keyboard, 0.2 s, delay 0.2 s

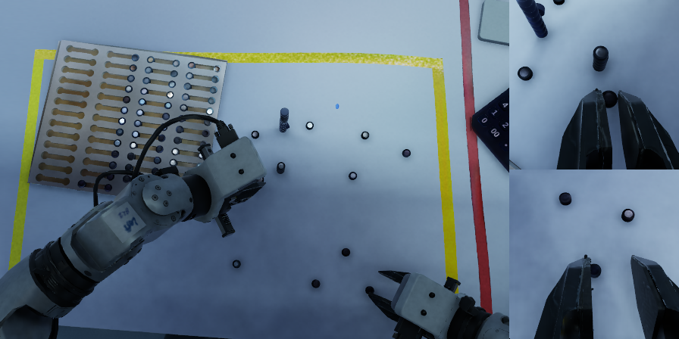R 140 658 -23, -65 67 36, 47 -2 88, 25. L -15 654 111, 64 71 29, 45 -5 -89, 9. Camera 689, -3 98 19, 100 3 0

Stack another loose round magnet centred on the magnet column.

R> d1 f1 s3 L> d1 w1 x9
